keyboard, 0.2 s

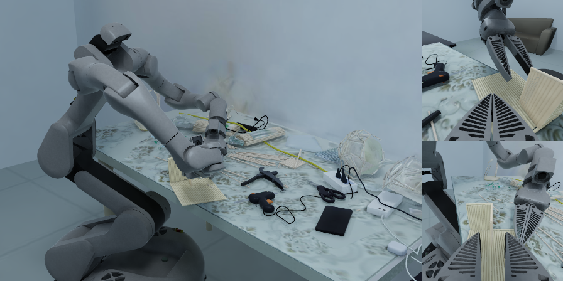R -66 715 1635, -20 51 84, 95 -10 28, 51. L -2 749 1678, -10 50 -86, -99 0 11, 0. Camera 792, 0 34 94, 100 0 0

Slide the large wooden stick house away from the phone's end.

R> a2 w4 L> a1 f1
